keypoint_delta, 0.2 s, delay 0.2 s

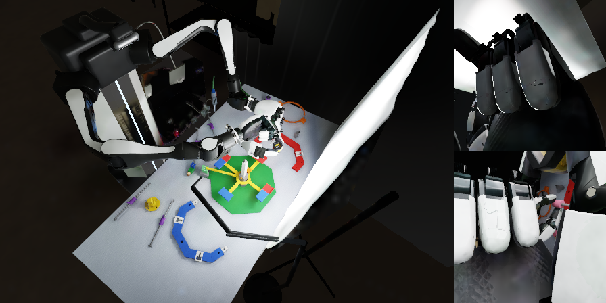R 174 701 468, 72 62 -31, -49 15 -86, 31, tips 39 96 68, 40 40 73, 23 74 8, 39 72 -5, 53 72 -17. L 205 833 617, 15 56 -81, 66 -67 -34, 15, tips 31 -92 69, 31 -50 72, 20 -74 9, 32 -73 -5, 47 -73 -20. Camera 1024, 0 84 54, 100 0 0

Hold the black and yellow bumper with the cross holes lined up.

R449522467492504522533493571t500500500i500500500 L502498501489511506509491496t500499500i500500500r500500500
